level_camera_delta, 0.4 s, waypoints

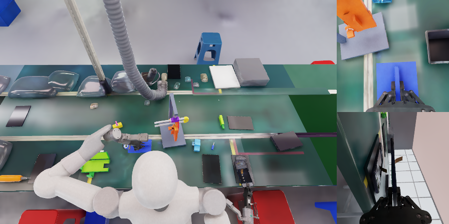R 520 1191 229, 22 0 98, -1 -100 0, 7. L -144 1069 445, 56 82 12, 1 14 -99, 8. Camera 1244, 1 84 55, 100 -2 0

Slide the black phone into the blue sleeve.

R401471549502463496493 L500500500500500500492
